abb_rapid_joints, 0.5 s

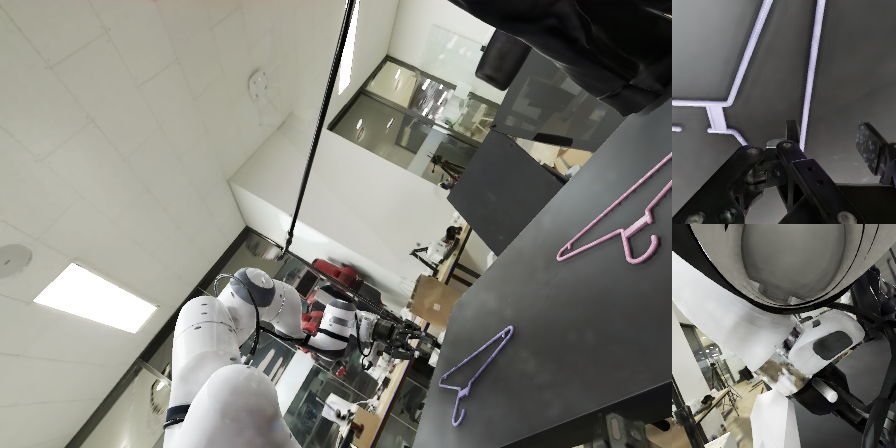R joints 30 46 10 -85 -28 112 143, 547 341 106, -1 -40 -92, 100 0 -1, 49. Camera -58 -566 339, 68 71 18, 46 -22 -86
MoveAbsJ [30.3,46.4,10.2,-85.2,-27.8,112.4,142.5], vmax, fine, tool0;
g_MoveTo 48.6;

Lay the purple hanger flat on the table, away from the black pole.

MoveAbsJ [30.8,43.0,9.8,-86.8,-26.9,110.8,141.6], vmax, fine, tool0;
g_MoveTo 48.3;
